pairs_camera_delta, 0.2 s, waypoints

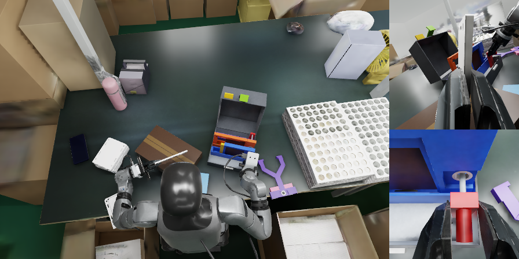R 252 153 1099, 20 -32 93, 97 20 -13, 24. L -154 142 1011, 92 -38 -10, 37 92 -12, 6. Camera 1120, -2 -47 -88

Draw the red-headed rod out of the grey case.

R: position x=-3 y=+3 z=-2 rotation rx=-0.1 ry=-0.2 rz=-0.3 grip=-24 | L: position x=+0 y=+0 z=+0 grip=-6
